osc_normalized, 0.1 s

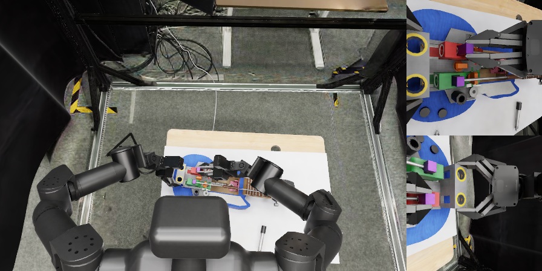R 365 -22 140, 10 84 -54, 99 -11 0, 16. L 349 68 124, -7 -61 -79, -99 12 0, 88. Camera 59 -16 1364, 36 -1 -93, 3 -100 2

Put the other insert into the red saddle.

[0.001, -0.003, 0.003, 0.000, 0.000, 0.000, 1.00, 0.000, 0.000, 0.000, 0.000, 0.000, 0.000, 0.12]
